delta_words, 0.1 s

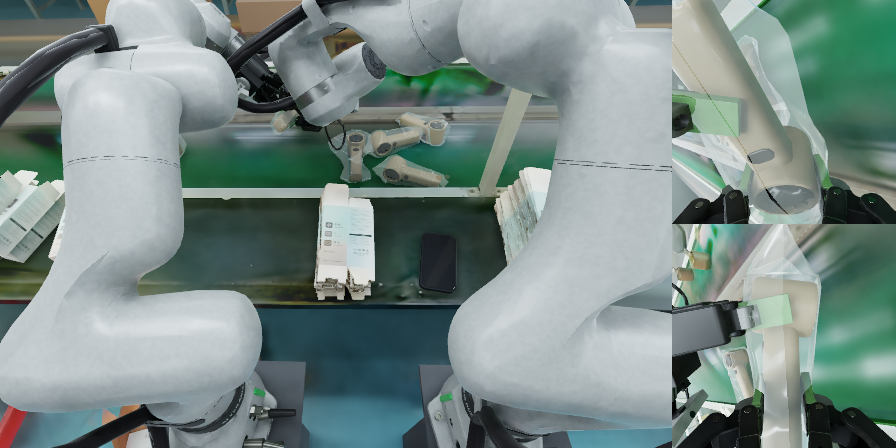R -143 567 767, -60 67 44, 61 74 -30, 28. L -140 591 840, 67 73 -16, -67 68 30, 47. Camera 717, -2 80 59, 100 3 0

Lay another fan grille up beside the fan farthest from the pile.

R left 1 up 2 near 1 tipaway 0 close 28 L right 2 up 2 near 1 ccw 1 tipright 1 close 41
